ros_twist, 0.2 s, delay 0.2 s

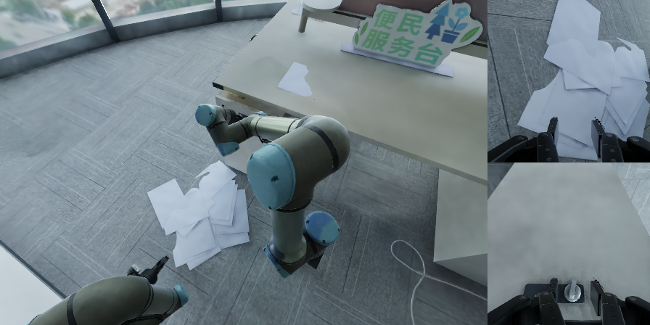R 537 -574 613, 7 -71 -70, 99 11 -1, 40. L 511 120 235, 21 -57 -79, -19 -82 54, 40. Camera 114 -1 1365, 30 -43 -85, -83 -56 0

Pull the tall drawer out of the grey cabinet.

right_twist: {linear: {x: 0.001, y: -0.002, z: -0.008}, angular: {x: 0.00, y: 0.00, z: 0.00}}
right_gripper: {position: 0.040}
left_twist: {linear: {x: 0.000, y: 0.000, z: 0.000}, angular: {x: 0.00, y: 0.00, z: 0.00}}
left_gripper: {position: 0.040}
